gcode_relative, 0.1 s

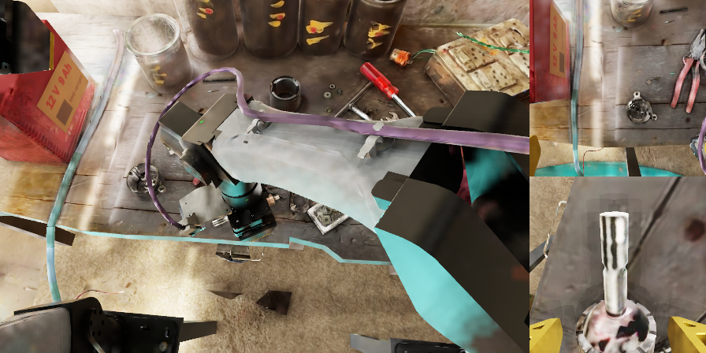R 217 71 22, -1 -2 -100, 88 47 -1, 60. L 273 307 311, 45 -1 -90, -1 -100 0, 93. Camera 54 3 547, 39 8 -92, 9 -100 -5

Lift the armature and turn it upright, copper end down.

T1 G91 G1 X1.0 Y0.4 Z1.0 A0.0 B0.0 C0.0 S17.3
